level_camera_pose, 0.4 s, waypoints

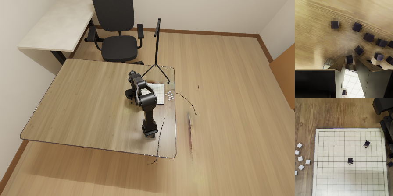R -71 849 466, 0 100 0, -25 0 97, 16. Camera 865, 0 88 48, 100 0 0
R482712367500600500475500597016

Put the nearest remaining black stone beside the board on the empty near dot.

R482712366500600500475500597005
